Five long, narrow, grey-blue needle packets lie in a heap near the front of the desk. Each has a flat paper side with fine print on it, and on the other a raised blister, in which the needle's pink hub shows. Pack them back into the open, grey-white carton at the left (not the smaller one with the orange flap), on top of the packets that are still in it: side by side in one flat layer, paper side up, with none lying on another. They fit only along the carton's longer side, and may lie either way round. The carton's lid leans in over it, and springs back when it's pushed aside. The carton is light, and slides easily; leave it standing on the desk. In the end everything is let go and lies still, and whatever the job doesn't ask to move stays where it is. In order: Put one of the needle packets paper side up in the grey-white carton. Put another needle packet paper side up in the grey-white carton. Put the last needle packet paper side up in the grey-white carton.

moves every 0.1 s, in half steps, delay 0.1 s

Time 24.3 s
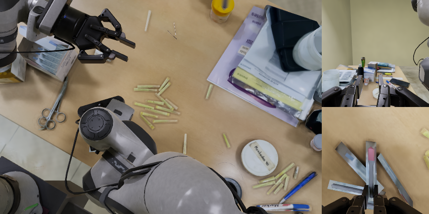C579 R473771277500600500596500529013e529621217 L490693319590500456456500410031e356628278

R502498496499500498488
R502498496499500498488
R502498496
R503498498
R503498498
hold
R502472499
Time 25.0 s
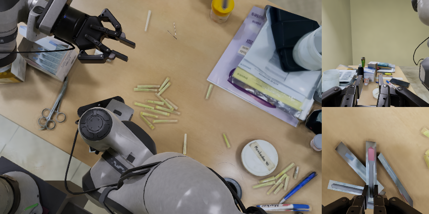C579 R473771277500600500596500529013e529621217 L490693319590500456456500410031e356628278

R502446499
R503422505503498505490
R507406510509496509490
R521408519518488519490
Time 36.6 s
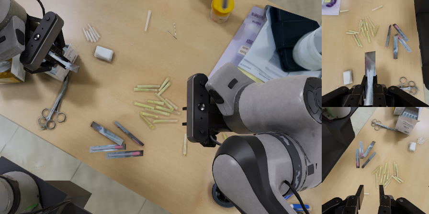C579 R522703283460591508501492600030e580614165 L445718320531594486452504412012e371607232

R549500475491492435500 L413558486522498555490
R549496475492494437500 L409562496519498550490
R547494476492494437500 L404566507517498544490
R539490489495498455500 L407568525508498531490
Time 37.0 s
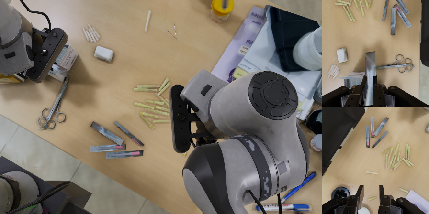C579 R526704277484599501493497600030e572609165 L436722321512599497451504413012e375606228

R528488502498500470500 L410568540502498523490
R524486513502504482500 L416568548497498517490
R520484515503506488500 L429560538495502513490
R516480516503506490500 L444554542494504512490
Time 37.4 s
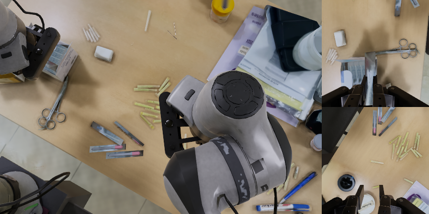C579 R528705275497600498490501599030e567607165 L427728327506600503453505412012e380604230

R513480515504506492500 L459546542494504512490
R509482513503504493500 L470542541494504512490
R504490509 L479538530493504510490
R503496505 L489536523491504509490
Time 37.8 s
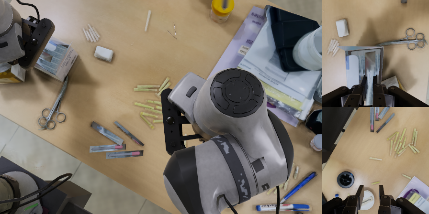C579 R530703276499600500492500600030e566606165 L423731335504600504453505412012e384602237

L492534516490504507490
L494532512490502507490
L493532510492502506490
L491530509492502506490
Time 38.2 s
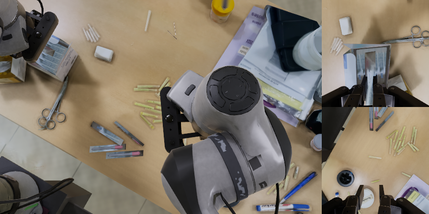C579 R530703277501600500492500600030e565606166 L424732339503600503453504412012e389602242

L490530507492504506490
L491530504492504506490
L488528501492504506490
L487528495492502506490
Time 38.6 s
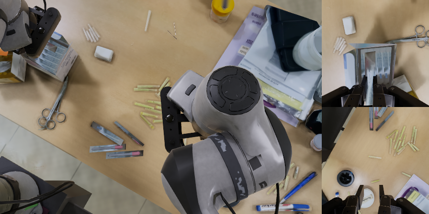C579 R531703277501600500492500600030e565606166 L425733342503600503453504412012e391601245

L484526492492502506490
L485526489492502506490
L483526487492502506490
L485526486492502506490
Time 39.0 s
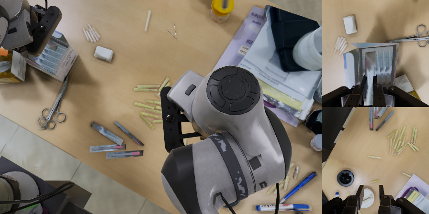C579 R531703277501600500492500600030e565606166 L425733343502600503453504412012e393601246

L486522488493502505490
L490516490495502503490
L494508492
L498502494
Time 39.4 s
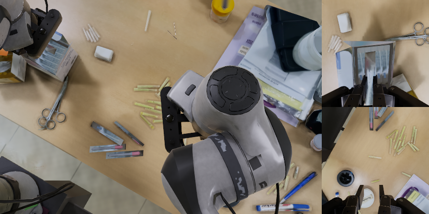C579 R531703277501600500492500600030e565606166 L423736341500600501452501412012e394601248

hold
L500496497
L500496497
L500496497
L500496497
L500496497
L500496497
L500496497
L500496497
L505518507
L510540515
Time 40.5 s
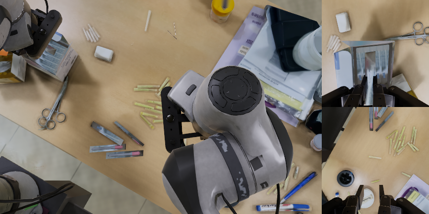C579 R531703277501600500492500600030e566606165 L423736341500600500452500412012e395601248

L510542517
L506556523
L503560528
L500558527
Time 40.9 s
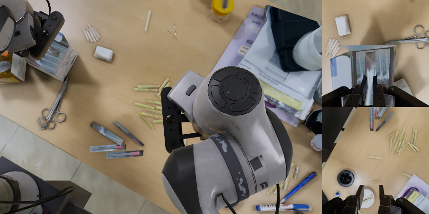C579 R531703276501600500492500600030e566606165 L425740341503600498452500412012e398602251

L496556525502500506490
L494550522502500506490
L494546522503500505490
L494540522505500507490
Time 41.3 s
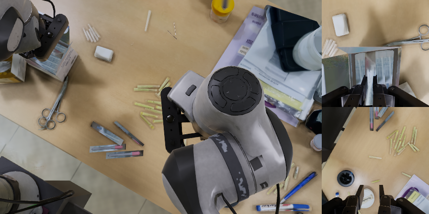C579 R531703276501600500492500600030e566606165 L426746342503600497452499412012e404602256

L492534520506500505490
L494532519506500505490
L494532519505500504490
L494532516
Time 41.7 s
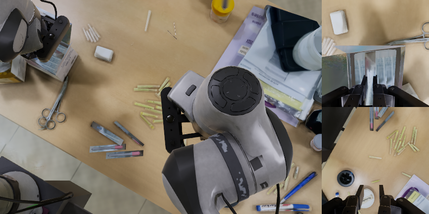C579 R531703276501600500492500600030e566606165 L426749342502600497452499412012e407603259

L494528516505500504490
L494522516505502504490
L497518517505502504490
L497514517505500504490
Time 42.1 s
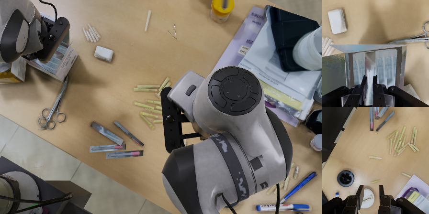C579 R531703276501600500492500600030e566606165 L425751342502600497452499413012e409604260

L497514517505500504490
L496514515505500504490
L497514512
L496510508
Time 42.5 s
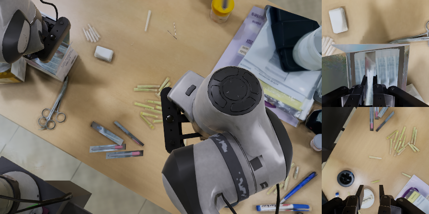C579 R530703276500600500492500600030e566606165 L425752343502600499451500413012e410604261

L496506505
L495502503
hold
hold
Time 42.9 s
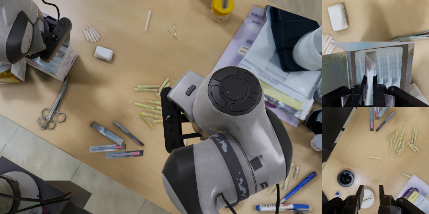C579 R530703276500600500492500600030e566606165 L425753344500600499451500413012e412605262

L500496497
L503496498
L503496498
L503496498
L503496498
L502496496
L502496496
L502496496500500500514
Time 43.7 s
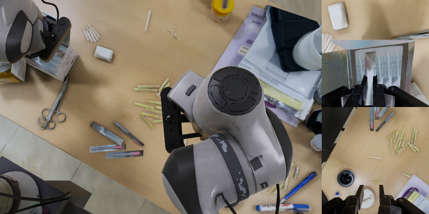C579 R530703276500600500492500600030e566606165 L425753345500600500451500413012e412605262

L502496496500500500505
L502498496500500500505
L502498496
L501500494
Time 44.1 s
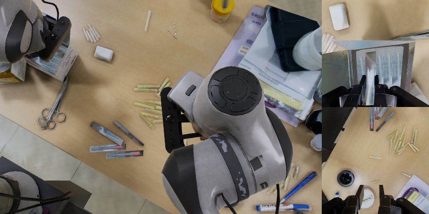C579 R530703276500600500492500600030e566606165 L425753345500600500451500413017e412605262

L499500496
L499500496
L499500496
hold
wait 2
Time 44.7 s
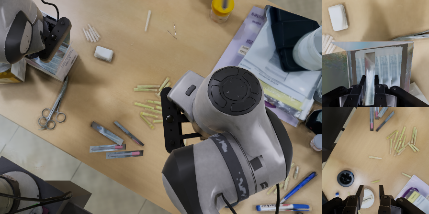C579 R530703276500600500492500600030e566606165 L425753344500600500451500413017e411604262

L499470498
L499440498
L489418478
L479404456
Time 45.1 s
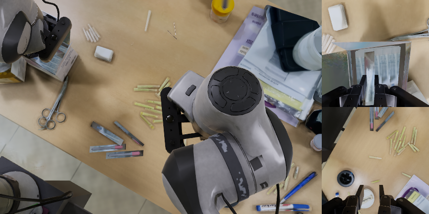C579 R530703276500600500492500600030e566606165 L425750344498600500451499413017e408604259

L474404425498496494500
L472412399498496494500
L498430391500498493500
L525444394500498493500
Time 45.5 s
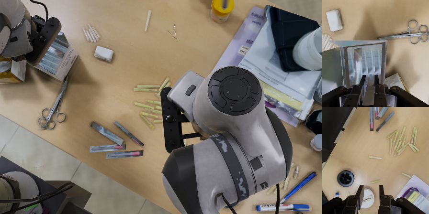C579 R530703276500600500492500600030e566606165 L421738336497600499451498413017e392602246

L544456400
L536472427
L539490435500500500513
L543506437500500503513
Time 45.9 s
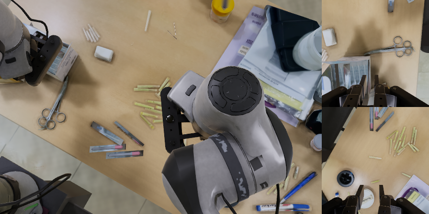C579 R530703276500600500492500600030e566606165 L427732323501600500451500413018e380604231

L553518433500502503510
L542516448
L549520452
L558524454500500500500
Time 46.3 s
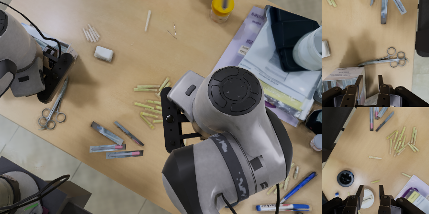C579 R530703276500600500492500600030e566606165 L433734313499600499450499413030e379604228

L569530448499502498500
L559526458
L563530455
L566534455
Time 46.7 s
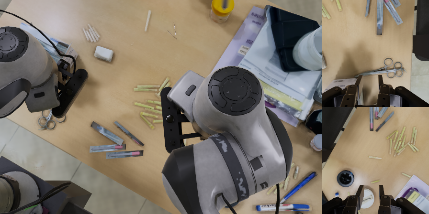C579 R530703276500600500492500600030e566606165 L440737306498600500448499414030e379604229

L575540446497500500500
L561536459
L563538457
L567540457
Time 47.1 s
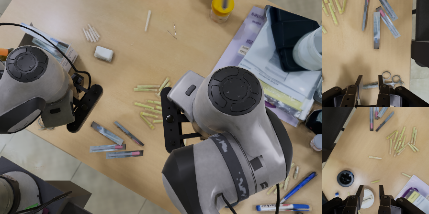C579 R530703276500600500492500600030e566606165 L448740298498600500447499415030e381603231

L576544448496498501500
L563540457
L561548459
L560552460496500501500
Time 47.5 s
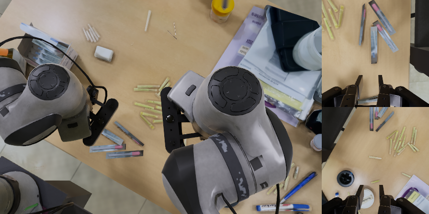C579 R530703276500600500492500600030e566606165 L457745290498600499447498416030e388602236

L562554460
L554550466
L541554478
L529554492
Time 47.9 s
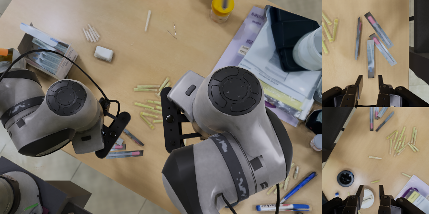C579 R530703276500600500492500600030e566606165 L463750284498600499445498416030e395601240

L522552499
L518548504
L518544504
L518538504
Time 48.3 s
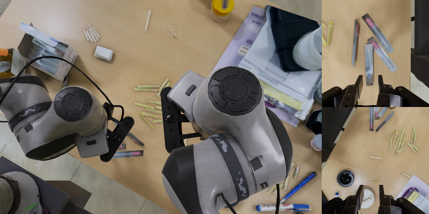C579 R530703276500600500492500600030e566606165 L464755283498600498446498416030e402601243

L518536504
L516534506
L516534506
L515530507
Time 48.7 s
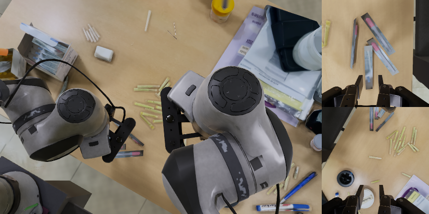C579 R530703276500600500492500600030e566606165 L465758283498600498446497416030e407601245

L515524507
L513518508
L513514508
L513514508
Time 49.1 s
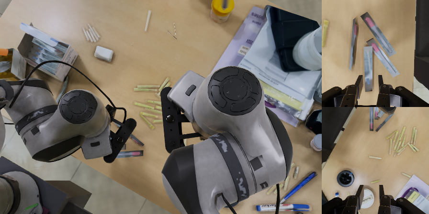C579 R530703276500600500492500600030e566606165 L465760283497600498447497416030e410601247

L513512508
L509512506
L506510505
L504508502
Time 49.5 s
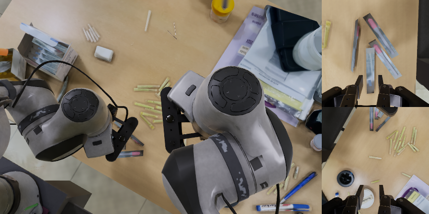C579 R530703276500600500492500600030e566606165 L466761284498600498447497415030e412602247

hold
hold
hold
L499496498
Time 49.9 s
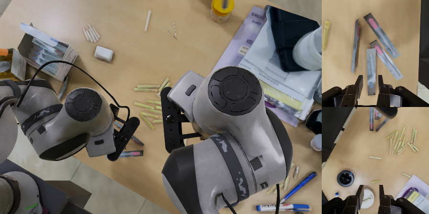C579 R530703276500600500492500600030e566606165 L467762284497600498447497416030e414602248

L499496498
L499496498
L499496498
L499496498
L499496498
L499496498
L499518498
L499542498
L496554498
L493560497
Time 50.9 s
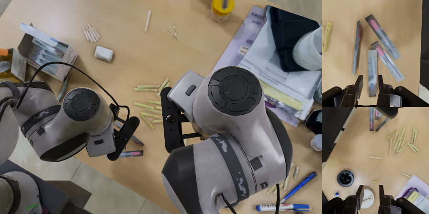C579 R530703276500600500492500600030e566606165 L467763284499600498447498415030e416602249

L492554499
L496544501
L498534504
L502526506
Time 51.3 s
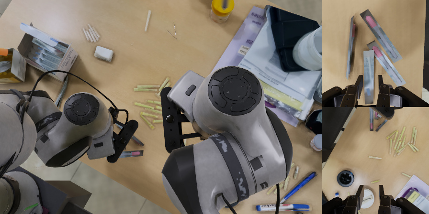C579 R530703276500600500492500600030e566606165 L466769283499600498447497415030e423604251

L502520506
L500518507
L499516508
L499514508
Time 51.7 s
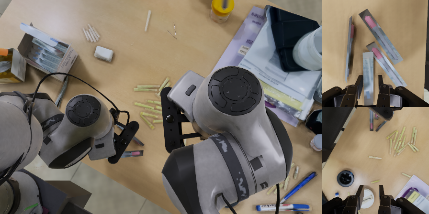C579 R530703276500600500492500600030e566606165 L466770283499600498447497415030e426605252

L499514508
L500512507
L499512506501502502469
L501510504501502502469
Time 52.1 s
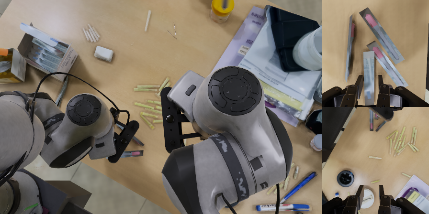C579 R530703276500600500492500600030e566606165 L466771283498600498447497415027e427605252

L500506503500502500472
L500502500500500500482
L498500501500500500488
L497500500500500500488
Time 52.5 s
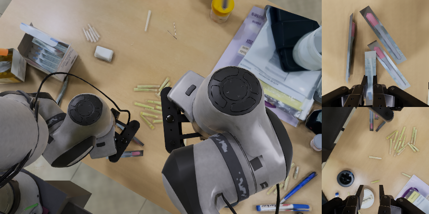C579 R530703276500600500492500600030e566606165 L466772284498600498446497416012e428606253

L497500500500500500487
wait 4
L500472503
L502442506
L494416516
L487394519
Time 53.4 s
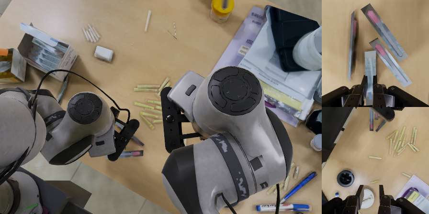C579 R530703276500600500492500600030e566606165 L466771285498600499445498417012e426605252

L487402512499494498490
L468408521499492498490
L450418526499492498490
L434424532499492498490
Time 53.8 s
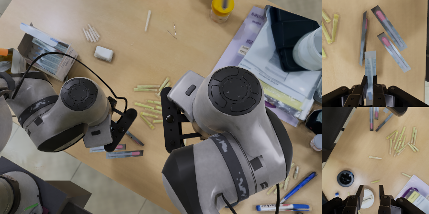C579 R530703276500600500492500600030e566606165 L465760290498600499445498416012e411602249

L445440520
R474518499 L445442520
R449534497 L444442521
R428550495 L438438527500500500490
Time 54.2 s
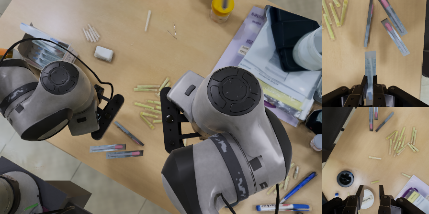C579 R529703277500600500492500600030e565606166 L458753296499600499449498414012e400601244

R434550493 L446444524
R432554495 L444440525
R430554496 L442440529500498500490
R423558496 L437436533
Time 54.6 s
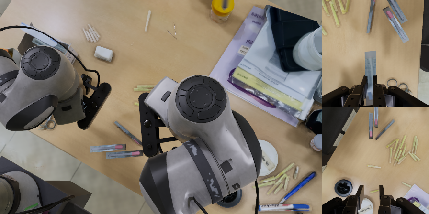C579 R519710276501600501491499600030e562605169 L450747302499600499449499414012e392601239

R438550495 L447442528
R436552497 L444442532502500499490
R433554496 L442442536e430520457
R423558496 L436440541500498500490
